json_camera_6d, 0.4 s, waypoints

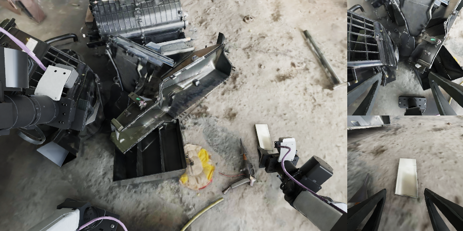R 365 126 719, -9 -51 86, 99 -8 6, 72. L -255 -22 476, 10 -9 99, 97 25 -8, 90. Camera 743, 1 -39 -92
{"right": {"position": [0.365, 0.126, 0.719], "rotation": [-0.042, -0.857, -0.514, 0.995, -0.084, 0.059], "gripper": 0.072}, "left": {"position": [-0.255, -0.022, 0.476], "rotation": [0.236, -0.965, -0.115, 0.966, 0.246, -0.078], "gripper": 0.090}}

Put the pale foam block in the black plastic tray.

{"right": {"position": [0.365, 0.120, 0.740], "rotation": [-0.047, -0.853, -0.519, 0.995, -0.087, 0.053], "gripper": 0.072}, "left": {"position": [-0.255, -0.022, 0.476], "rotation": [0.236, -0.965, -0.115, 0.966, 0.246, -0.078], "gripper": 0.090}}
